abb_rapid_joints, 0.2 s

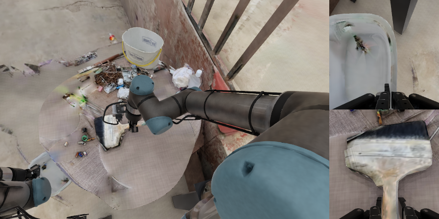R joints 107 -78 126 -142 -81 109, 393 3 43, 1 17 -98, 100 -4 0, 30. L joints 98 -71 156 -179 -97 -27, 273 438 -69, 8 -11 -99, -57 81 -14, 4. Camera 70 13 760, 46 -23 -86, -25 -96 12
T_ROB_R: MoveAbsJ [106.5,-78.0,126.4,-141.5,-80.7,109.3], vmax, fine, tool0;
T_ROB_R: g_MoveTo 30.1;
T_ROB_L: MoveAbsJ [97.8,-71.1,156.0,-178.5,-97.2,-27.4], vmax, fine, tool0;
T_ROB_L: g_MoveTo 4.5;

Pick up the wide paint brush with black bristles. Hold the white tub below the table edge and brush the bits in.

T_ROB_R: MoveAbsJ [106.8,-77.7,126.1,-141.5,-80.7,109.4], vmax, fine, tool0;
T_ROB_R: g_MoveTo 0.0;
T_ROB_L: MoveAbsJ [97.0,-71.0,156.0,-178.7,-97.1,-28.0], vmax, fine, tool0;
T_ROB_L: g_MoveTo 0.0;
